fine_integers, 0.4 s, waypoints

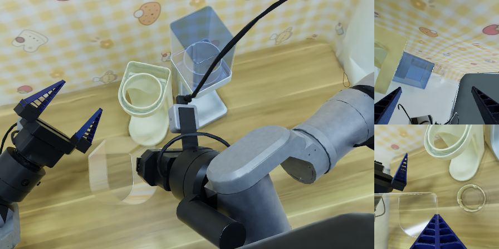R 342 31 238, 58 32 -74, -11 -88 -47, 2. L 499 135 245, 55 -81 18, 31 40 86, 103. Camera 155 24 867, 34 -11 -93, -31 -95 0
34181,3148,23778,-25676,3435,-7974,165,49853,13524,24489,11822,7280,752,10308

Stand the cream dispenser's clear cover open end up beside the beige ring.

28152,-872,15996,-29209,-1117,-6947,0,51429,11344,25534,15152,6284,596,10340
